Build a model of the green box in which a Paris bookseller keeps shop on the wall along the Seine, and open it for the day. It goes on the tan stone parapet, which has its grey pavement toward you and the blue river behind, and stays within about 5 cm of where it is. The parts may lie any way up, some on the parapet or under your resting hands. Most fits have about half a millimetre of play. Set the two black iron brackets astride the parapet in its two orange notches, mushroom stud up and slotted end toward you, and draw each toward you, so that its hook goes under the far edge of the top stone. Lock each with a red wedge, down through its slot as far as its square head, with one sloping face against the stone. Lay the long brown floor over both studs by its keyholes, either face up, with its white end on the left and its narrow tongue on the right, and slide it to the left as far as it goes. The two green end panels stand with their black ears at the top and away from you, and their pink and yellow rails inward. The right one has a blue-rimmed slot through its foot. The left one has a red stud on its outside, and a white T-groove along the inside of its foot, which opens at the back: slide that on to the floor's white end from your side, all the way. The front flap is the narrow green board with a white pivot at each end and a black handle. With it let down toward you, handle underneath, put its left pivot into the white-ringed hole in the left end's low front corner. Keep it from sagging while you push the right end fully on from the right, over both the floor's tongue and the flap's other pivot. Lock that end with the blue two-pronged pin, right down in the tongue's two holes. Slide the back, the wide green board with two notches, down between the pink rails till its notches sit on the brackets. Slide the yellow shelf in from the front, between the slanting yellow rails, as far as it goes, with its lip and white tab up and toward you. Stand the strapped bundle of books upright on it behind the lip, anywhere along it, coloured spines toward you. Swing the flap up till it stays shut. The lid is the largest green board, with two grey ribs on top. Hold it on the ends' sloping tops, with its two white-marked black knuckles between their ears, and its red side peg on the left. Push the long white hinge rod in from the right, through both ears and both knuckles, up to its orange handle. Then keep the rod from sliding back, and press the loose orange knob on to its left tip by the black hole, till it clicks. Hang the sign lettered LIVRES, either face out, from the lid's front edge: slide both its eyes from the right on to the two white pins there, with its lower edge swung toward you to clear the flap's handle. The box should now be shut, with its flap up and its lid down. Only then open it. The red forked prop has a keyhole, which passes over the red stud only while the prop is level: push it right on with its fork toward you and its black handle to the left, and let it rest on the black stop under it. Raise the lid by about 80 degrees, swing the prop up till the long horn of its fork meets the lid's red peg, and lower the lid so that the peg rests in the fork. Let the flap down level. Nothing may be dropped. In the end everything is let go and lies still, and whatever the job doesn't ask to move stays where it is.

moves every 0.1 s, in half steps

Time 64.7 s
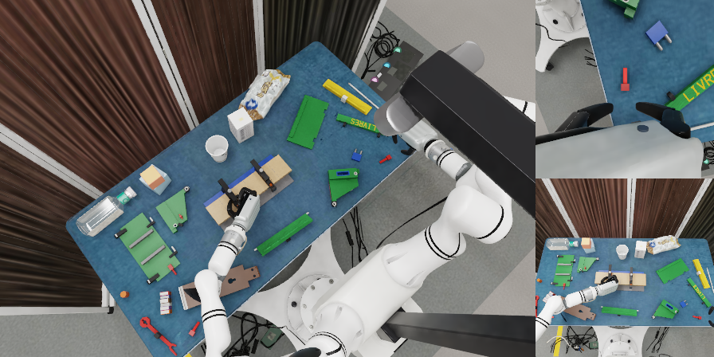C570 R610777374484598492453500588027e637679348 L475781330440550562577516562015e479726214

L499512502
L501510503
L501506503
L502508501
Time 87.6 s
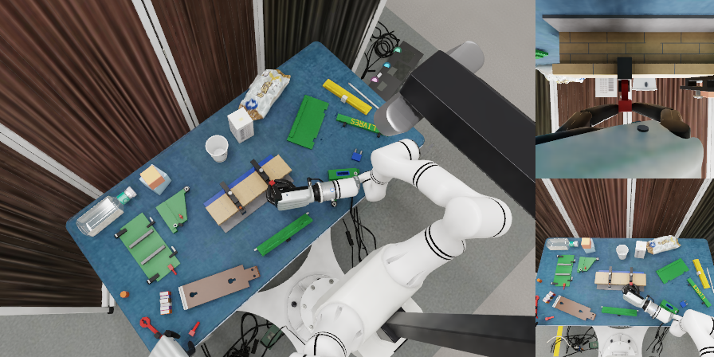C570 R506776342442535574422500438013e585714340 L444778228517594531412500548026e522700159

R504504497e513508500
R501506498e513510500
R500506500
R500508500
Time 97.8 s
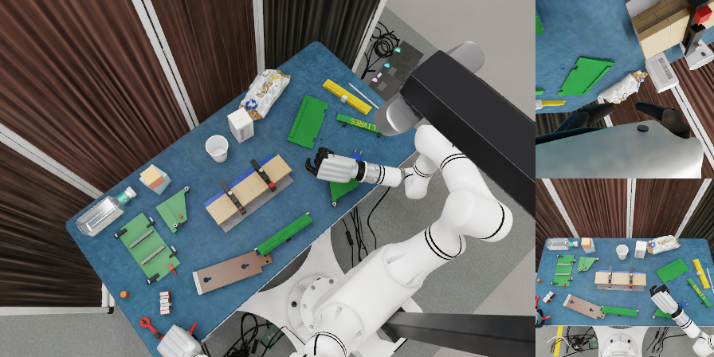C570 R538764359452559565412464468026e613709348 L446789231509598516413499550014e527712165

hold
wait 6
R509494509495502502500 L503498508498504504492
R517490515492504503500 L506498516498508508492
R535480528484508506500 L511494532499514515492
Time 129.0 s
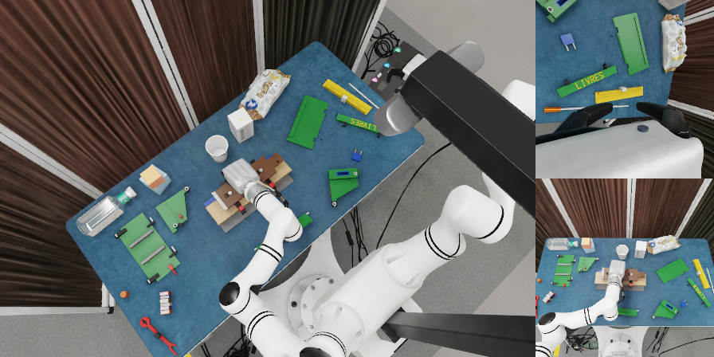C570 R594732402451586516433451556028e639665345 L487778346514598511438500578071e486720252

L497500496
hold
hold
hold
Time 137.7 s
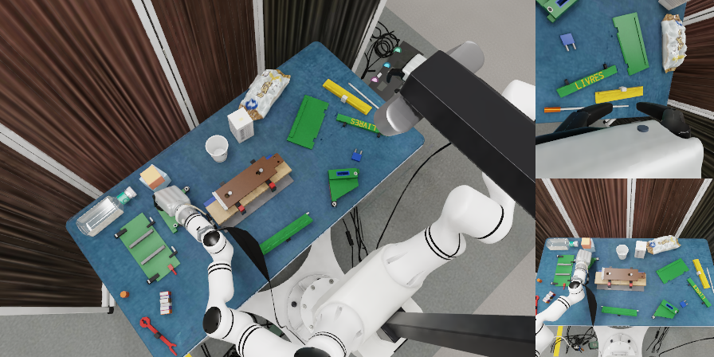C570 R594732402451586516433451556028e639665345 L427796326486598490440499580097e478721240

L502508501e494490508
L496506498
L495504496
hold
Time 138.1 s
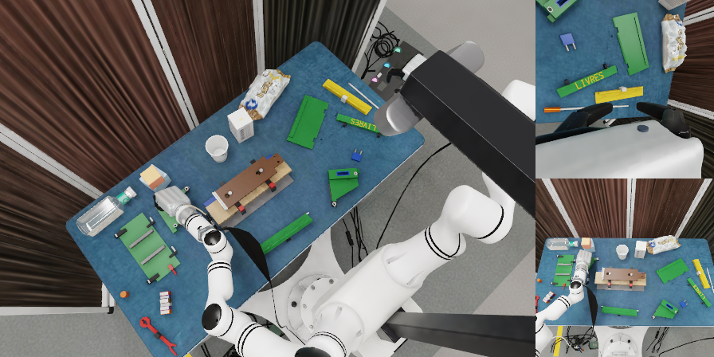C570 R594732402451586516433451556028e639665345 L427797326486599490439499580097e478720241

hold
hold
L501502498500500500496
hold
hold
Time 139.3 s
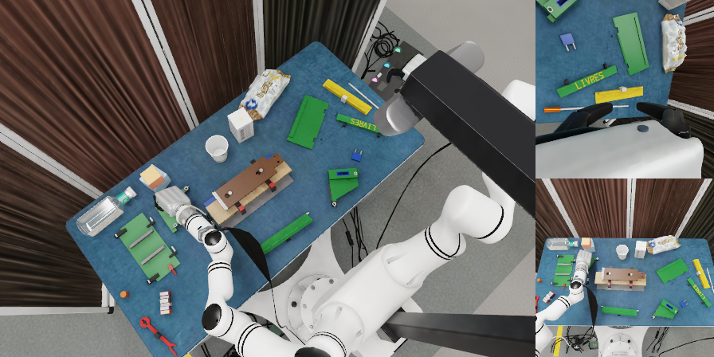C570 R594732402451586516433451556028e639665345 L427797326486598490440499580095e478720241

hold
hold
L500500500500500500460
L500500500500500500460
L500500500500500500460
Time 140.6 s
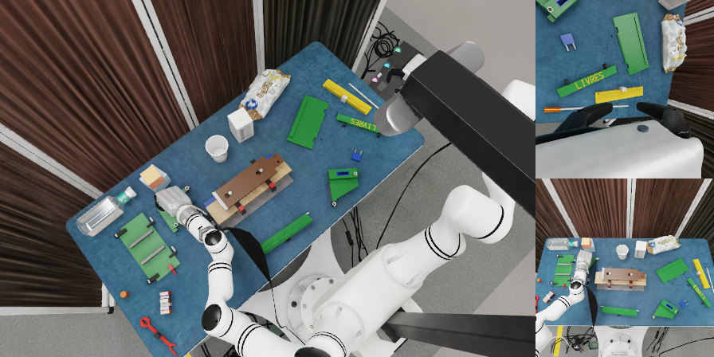C570 R594732402451586516433451556028e639665345 L428797326486599490440500580094e478720241

L496466500
L492450498
L494452499
L495464497
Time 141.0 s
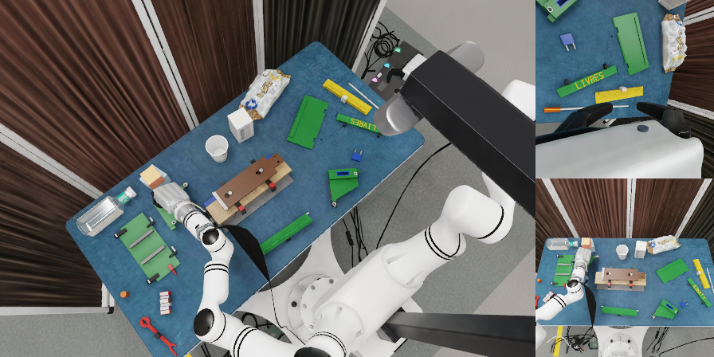C570 R594732402451586516433451556028e639665345 L428789327486599490440499580094e474717239

L495482497
L495492497
L495498497
L496498498
L494498499
L494498499
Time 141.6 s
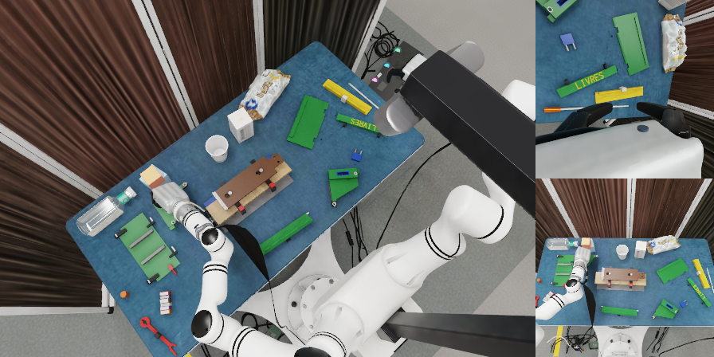C570 R594732402451586516433451556028e639665345 L427787326486599490440500580094e473716238

L496498498
hold
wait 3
L505496498503500495490
L513492495506500492490
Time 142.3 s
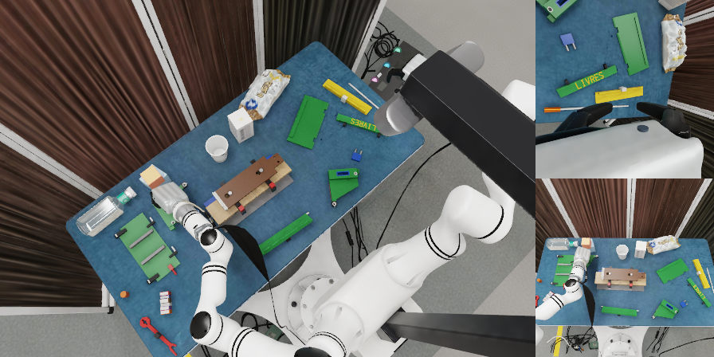C570 R594732402451586516433451556028e639665345 L428786326488599491440500580094e472715236

L525484490514500485490
L535478488520500476490
L537472482523498471490
L540470481524498469490
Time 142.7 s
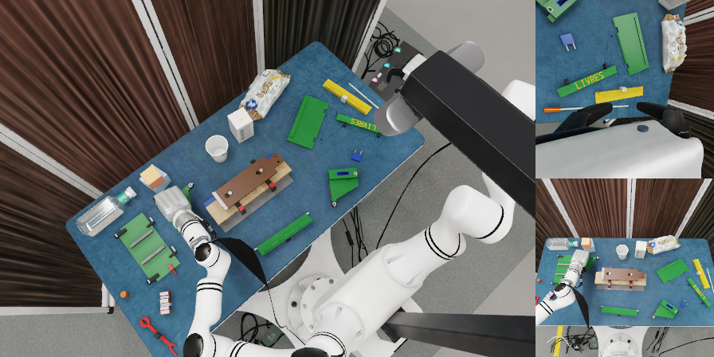C570 R594732402451586516433451556028e639665345 L435782323505600504439499580094e469715226

L542470482524500469490
L544472483524500469490
L544470483525500470490
L544470483525500470490
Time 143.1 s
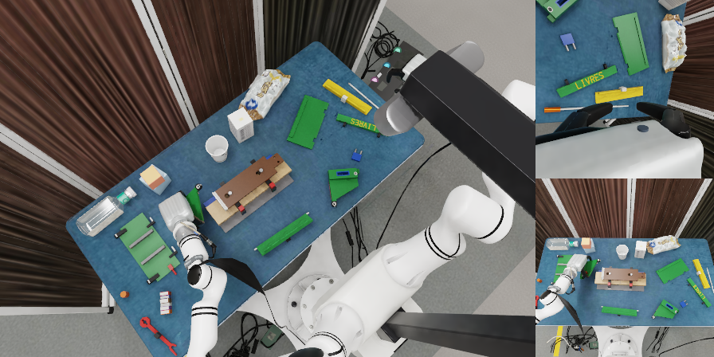C570 R594732402451586516433451556028e639665345 L445777320526594521439499580094e469715213

L544470483524500469490
L543470485524500469490
L543470485525500470490e522510449
L544470483525500470490e524510449
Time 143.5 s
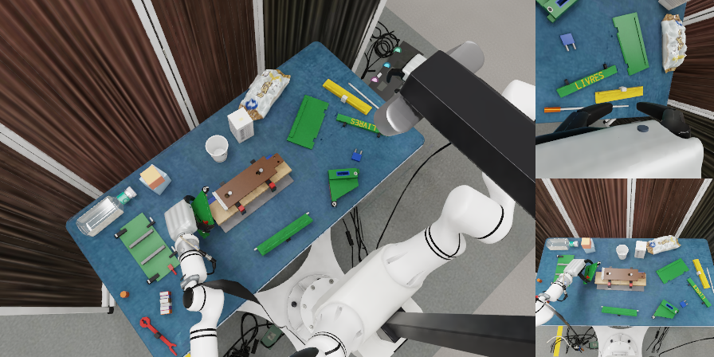C570 R594732402451586516433451556028e639665345 L453771316545582535439499579094e472715202

L547468485525498466490
L549468486524500467490
L546472482524500469490
L546472482525500470490
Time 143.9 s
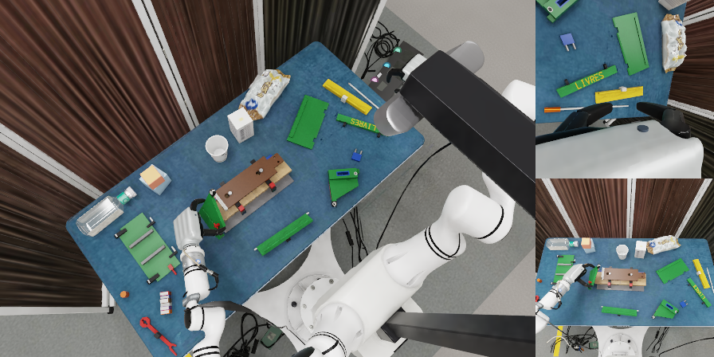C570 R594732402451586516433451556029e639665345 L463765313561563548439499579094e476716194

L545472484525500470490
L547472485524500469490
L548480483524500469490
L546486482524500467490
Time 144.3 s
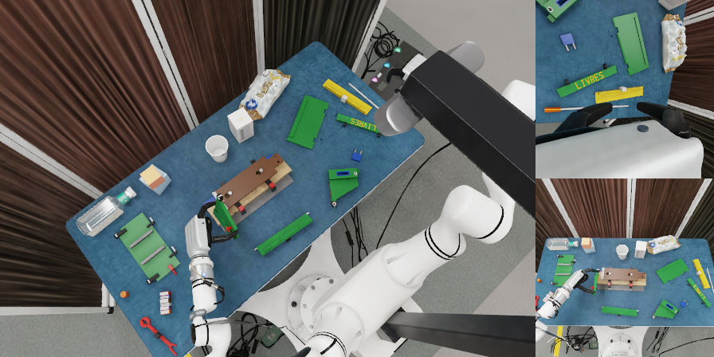C570 R594732402451586516433451556029e639665345 L472760309572539557439499579094e481717189

L539510488523500471490
L530526492518500477490
L524528496512500484490
L513522502510500489490
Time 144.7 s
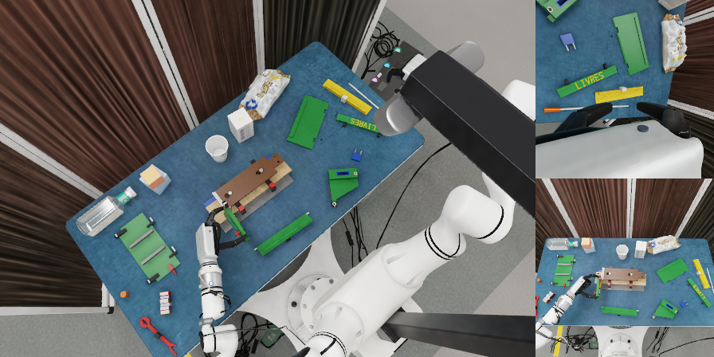C570 R594732402451586516433451556029e639665345 L477765307576523560438499579094e484721190

L506518505507500495490
L505516507504500495490e494508522
L505514507e492506521
L504512506503502495490
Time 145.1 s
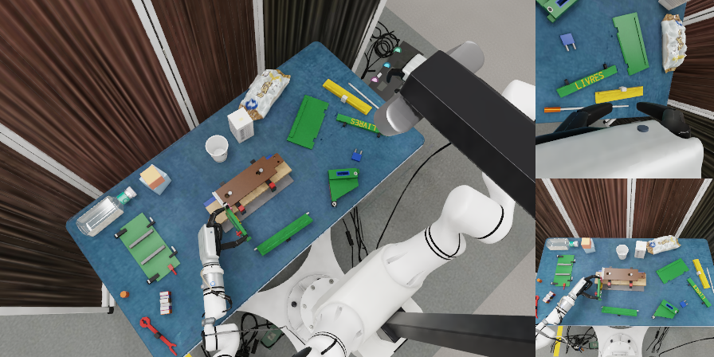C570 R594732402451586516433451556029e639665345 L477769308577519561438499579094e484723193

L502508505
L500506509
L497506510
L498506508
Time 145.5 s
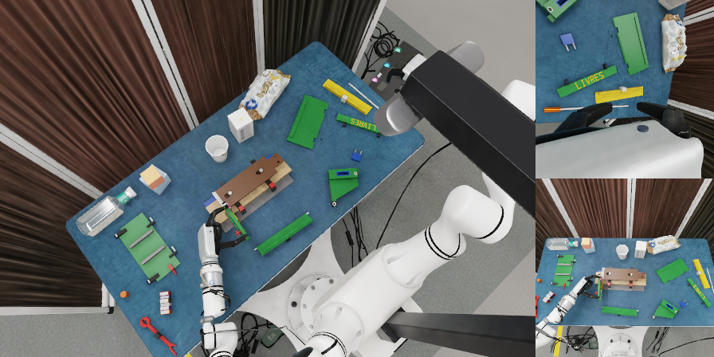C570 R594732402451586516433451556029e639665345 L477770309577519561438499579094e483724196

L502502505
L505498504
L503498504
L503498504
L503498504
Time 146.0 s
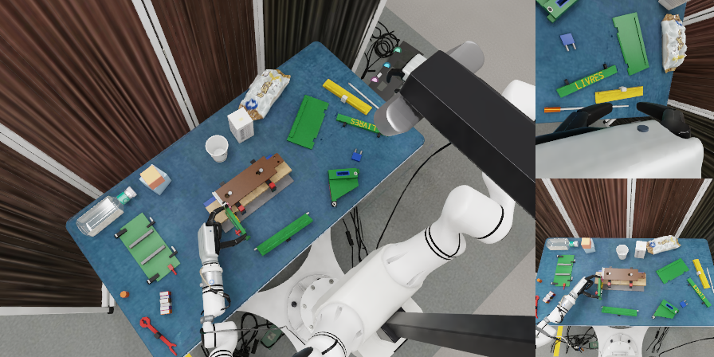C570 R594732402451586516433451556029e639665345 L477771309577518561439499579094e483724197

L503498504
hold
hold
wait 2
L496500498
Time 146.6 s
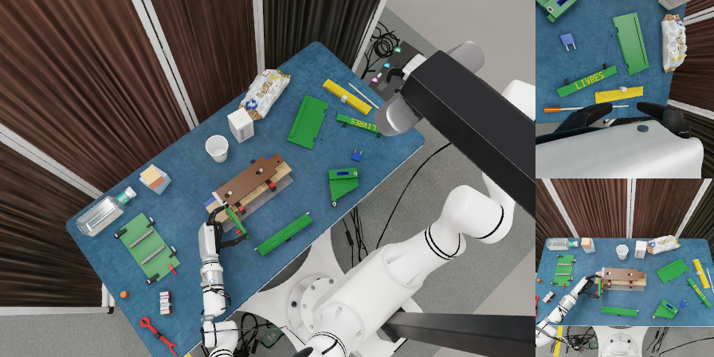C570 R594732402451586516433451556029e639665345 L477770310578518560439499579094e483724197

L495500497
L494500499502500501490
L493500501
L495500502
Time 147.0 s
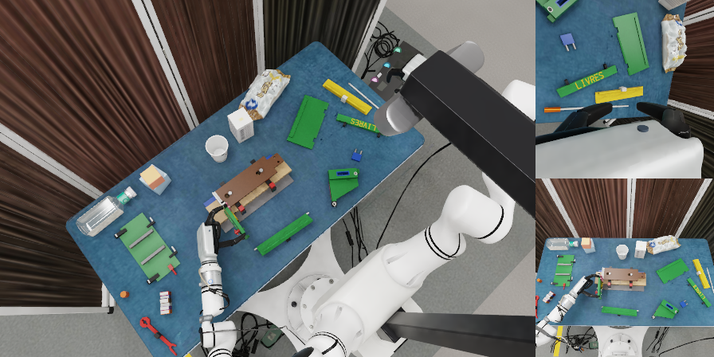C570 R594732402451586516433451556029e639665345 L476770310578518561439498579094e482724198

L496498505
L496500505
L494500504
L493498505
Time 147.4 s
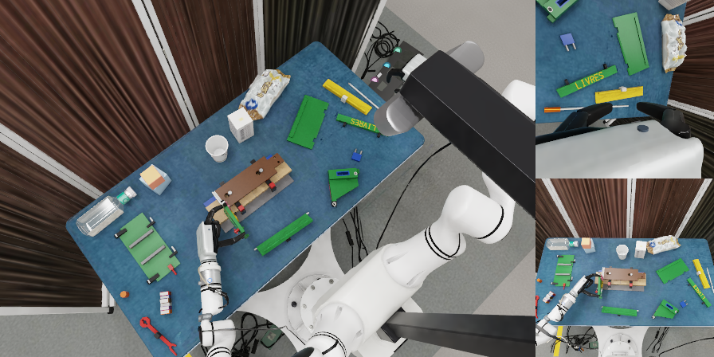C570 R594732402451586516433451556029e639665345 L476771311578518560439499579094e482724198

L493498505
L492498507
L500500500
L500500500
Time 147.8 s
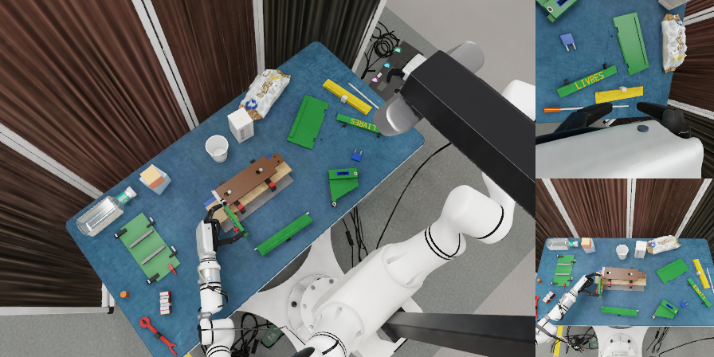C570 R594732402451586516433451556029e639665345 L475770311578518560439498579094e481724199

hold
hold
hold
L498498499
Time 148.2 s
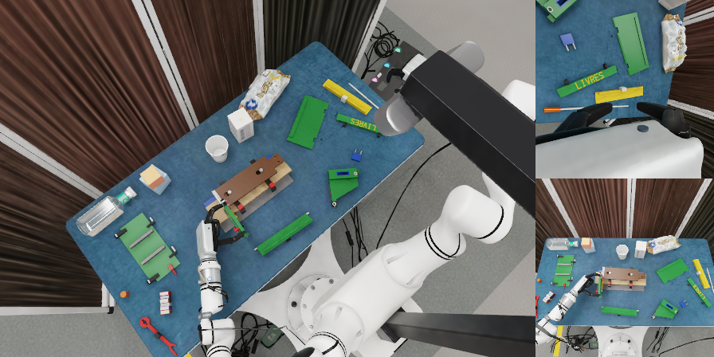C570 R594732402451586516433451556029e639665345 L475770311578518560439498579094e482724199

L496498498
L497496496
L496494494
L495496496
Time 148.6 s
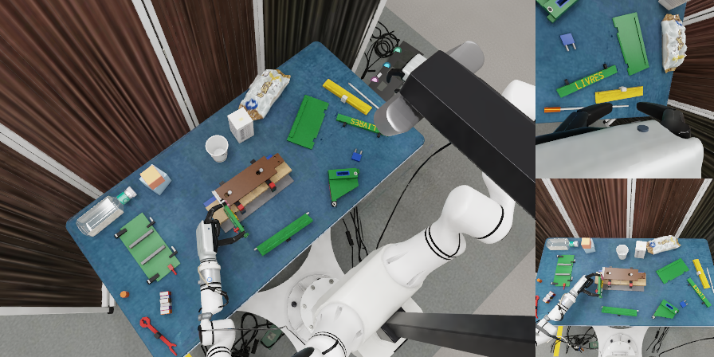C570 R594732402451586516433451556029e639665345 L475770311578517561439498579094e482724199

L495498497
L495500502
L494500504
L493500505
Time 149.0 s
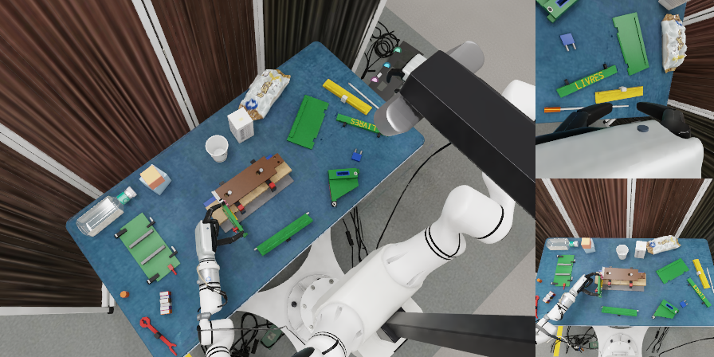C570 R594732402451586516433451556029e639665345 L474769311578517561439498579094e481724199

L492500507
L491500509
L490502511
L494502508
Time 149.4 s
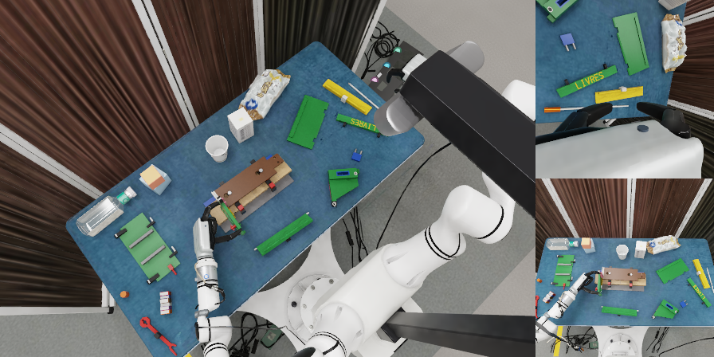C570 R594732402451586516433451556029e639665345 L473770313578518561439498579094e480724201

L494500508
L491500509
L495500506
L495500506
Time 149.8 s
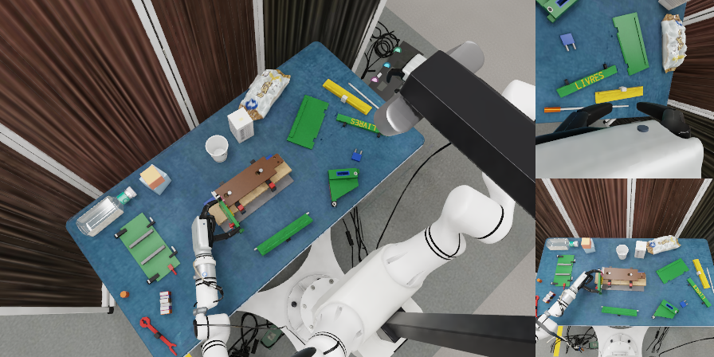C570 R594732402451586516433451556029e639665345 L472770315578518561439498579094e480724203

L493500510
L494500508
L494500508
L491500509
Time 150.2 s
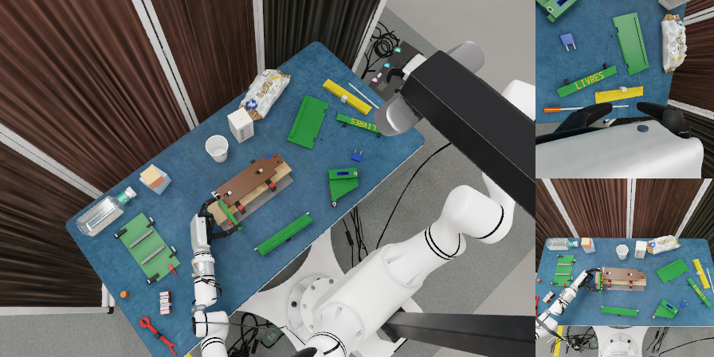C570 R594732402451586516433451556029e639665345 L471770316578518561439498579094e479724204

L494500508
L494500508
L493500510
L495500506
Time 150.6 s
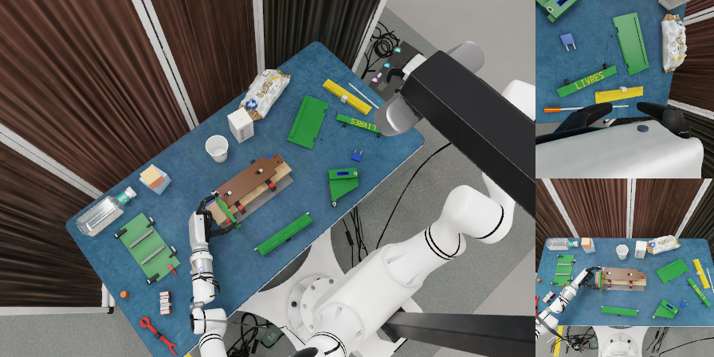C570 R594732402451586516433451556029e639665345 L469770318578518561439498579094e478724206

L494500508
L492500512
L494500508
L495500506
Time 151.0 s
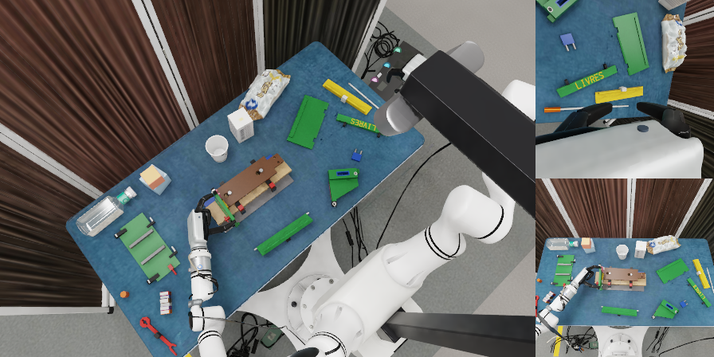C570 R594732402451586516433451556029e639665345 L468770319578518561439498579094e478724208

L491500509
L494500508
L494500508
L493500510
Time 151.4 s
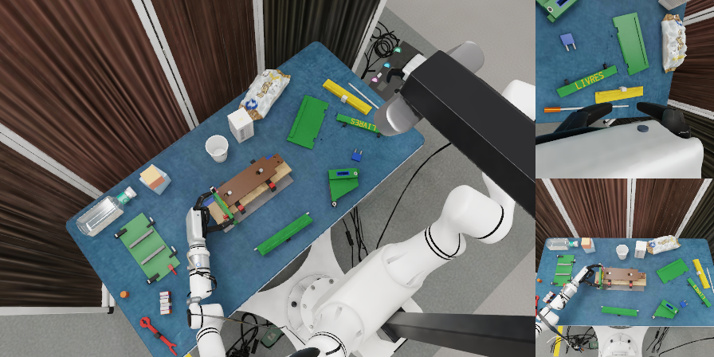C570 R594732402451586516433451556029e639665345 L467770321578518561439498579094e477724210

L495500506
L494500508
L491500509
L494500508
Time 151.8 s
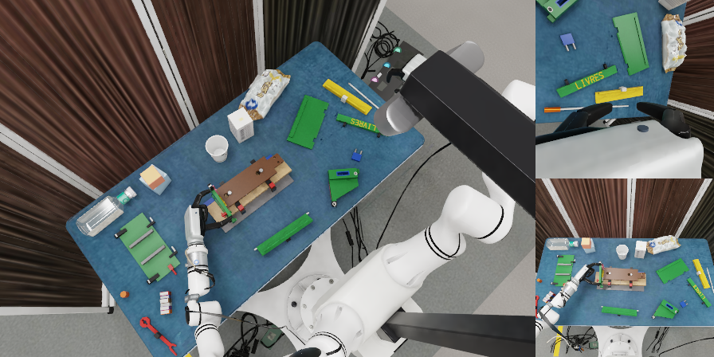C570 R594732402451586516433451556029e639665345 L466770323578517561439498579094e477724212

L494500508
L493500510
L495500506
L494500508
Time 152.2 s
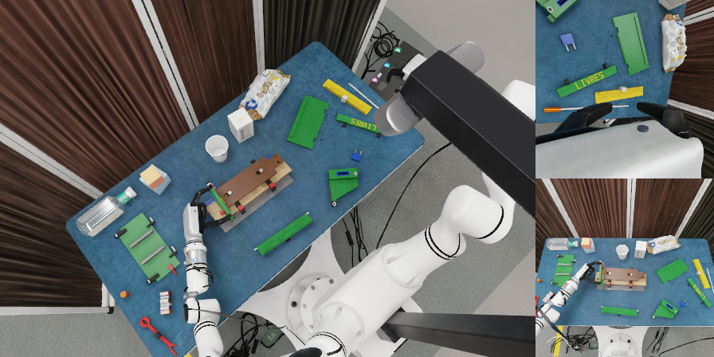C570 R594732402451586516433451556029e639665345 L465770324578518561439498579094e476723215

L491500509
L494500508
L495500506
L494500508
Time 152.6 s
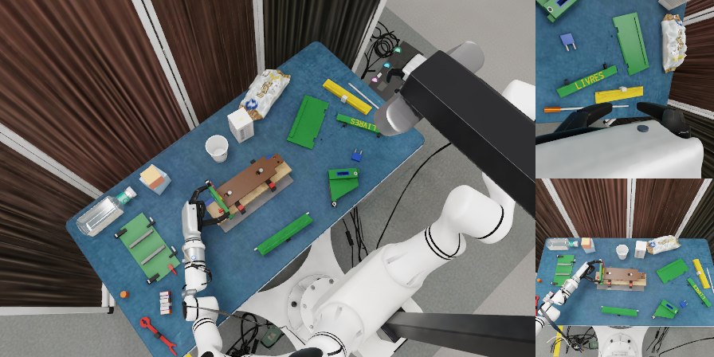C570 R594732402451586516433451556029e639665345 L464770325578517561439498579094e476723217

L494500508
L495500506
L495500506
L495500506
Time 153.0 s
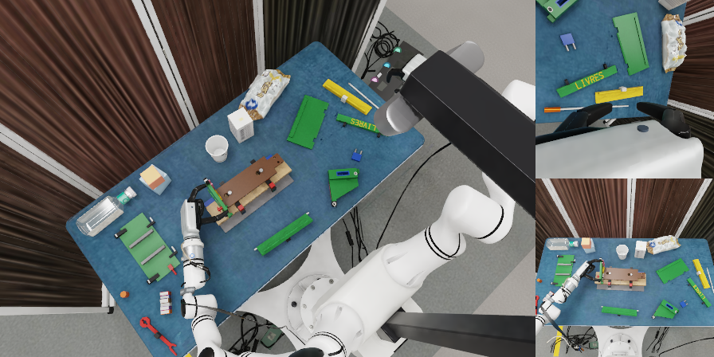C570 R594732402451586516433451556029e639665345 L462770327578517561439498579094e476723219

L496500505
L500500500
hold
L499500497
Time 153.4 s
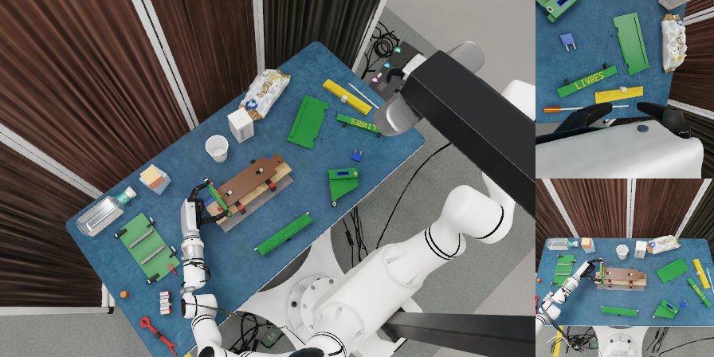C570 R594732402451586516433451556029e639665345 L463769327578517561439498579094e476723219

hold
hold
hold
hold
L498500499500500500515
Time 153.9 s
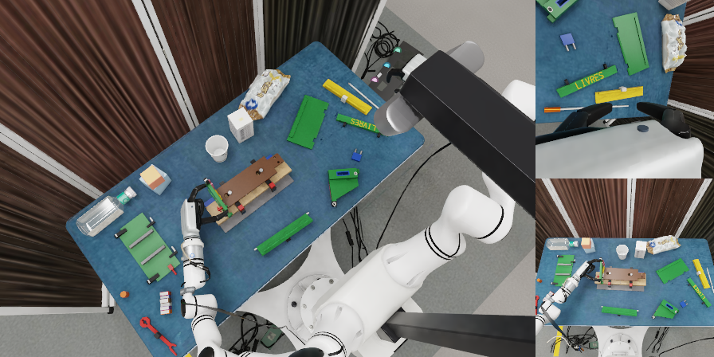C570 R594732402451586516433451556029e639665345 L462769327578517561439498579094e476723219

L500500500500500500515
L500500500500500500514
hold
hold
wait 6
